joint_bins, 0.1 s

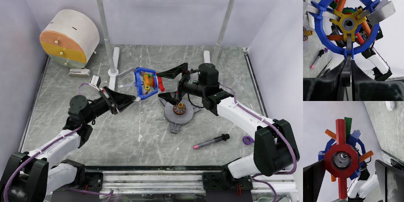R joints 23 83 51 10 -34 95, 324 -28 236, 48 82 -31, -42 -10 -90, 89. L joints -18 62 20 46 36 -84, 256 89 243, 58 -81 6, -13 -3 99, 9. Camera -175 42 954, 51 -4 -86, -1 -100 4

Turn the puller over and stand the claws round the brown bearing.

128 128 128 128 127 128 191 128 128 128 128 128 128 0
